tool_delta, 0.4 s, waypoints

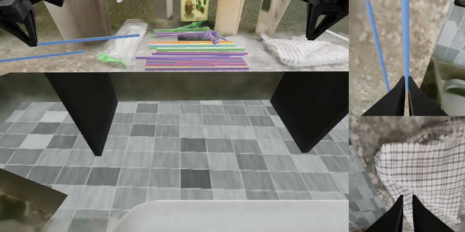R 337 160 436, 1 100 3, 22 -3 97, 11. L -325 162 395, -3 99 13, 21 13 -97, 3. Base. Camera 225, 0 72 70, 100 0 0

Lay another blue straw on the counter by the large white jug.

R547512504504500486501 L460495505503500497498 B500500500
